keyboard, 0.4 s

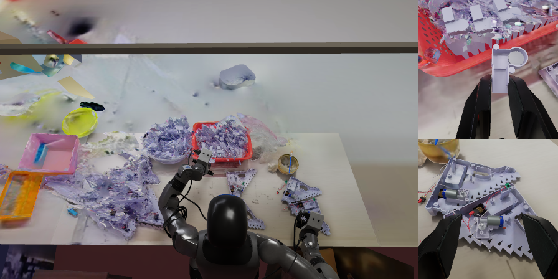R 418 1015 263, 31 46 83, 94 -1 -34, 58. L -17 986 493, 28 74 62, 91 0 -41, 14. Camera 1102, -1 84 54, 100 1 0

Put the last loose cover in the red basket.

L> d17 r2 w13 i2 q2 l1 x14
